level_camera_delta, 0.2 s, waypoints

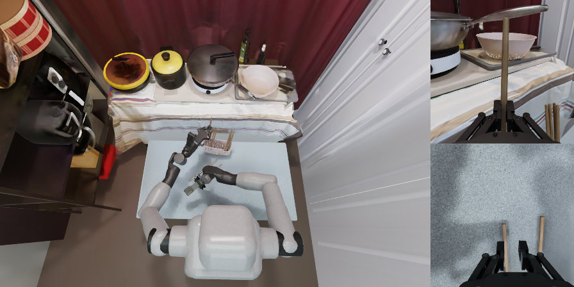R -95 1328 253, -33 95 -1, -63 -21 75, 18. L -13 1062 548, 64 -11 76, 76 0 -65, 5. Camera 1390, 2 92 38, 100 -2 0

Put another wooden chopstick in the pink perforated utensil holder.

R497510498503496497501 L513505497501501497495
